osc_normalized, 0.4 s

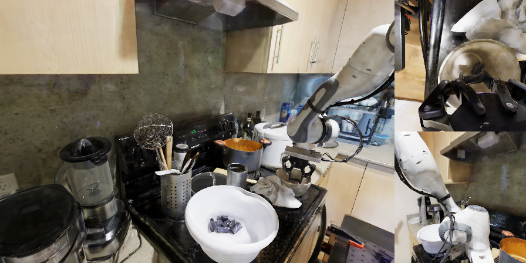R 397 -240 63, -1 1 -100, 98 19 -1, 40. Camera 192 677 548, 64 -71 -31, -74 -68 3

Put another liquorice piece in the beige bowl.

[0.002, 0.000, -0.050, 0.000, 0.000, 0.000, 0.99]
